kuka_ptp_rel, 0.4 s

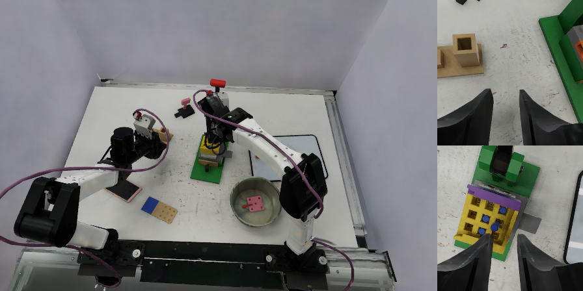R joints 39 108 98 -47 18 26, 375 -37 164, 59 11 -80, 17 -99 -2, 23. L joints -12 83 34 22 16 0, 375 179 109, 80 -45 -41, -44 -89 12, 27. Camera -152 -48 935, 54 1 -84, 3 -100 1

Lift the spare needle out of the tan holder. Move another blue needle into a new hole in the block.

R: PTP_REL {A1 0.82, A2 1.03, A3 0.52, A4 -0.18, A5 0.87, A6 1.01}
R: GRIP(23.4)
L: PTP_REL {A1 4.75, A2 8.34, A3 0.34, A4 10.64, A5 -0.26, A6 1.84}
L: GRIP(26.1)
